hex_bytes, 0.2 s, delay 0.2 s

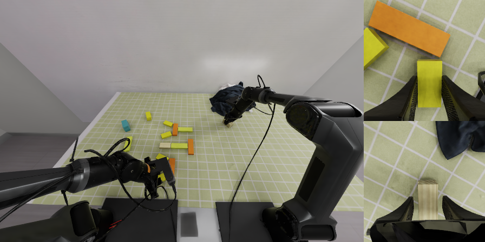R 304 472 444, -8 98 16, 89 0 46, 45. L -95 486 119, 23 97 9, 40 -1 -92, 28. Camera 504, 1 73 68, 100 -1 0

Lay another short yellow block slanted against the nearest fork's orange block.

800800800800800800FFF8017FE7F18008008008A8
